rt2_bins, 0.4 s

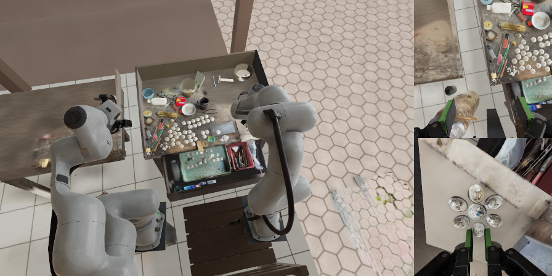R 516 -306 35, -1 0 -100, -60 80 0, 20. L 344 360 384, 46 0 -89, 0 -100 0, 88. Camera -196 -5 1238, 47 -3 -88, -7 -100 0

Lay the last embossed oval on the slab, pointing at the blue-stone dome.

0 128 128 128 128 128 128 149 128 128 128 128 128 128 0
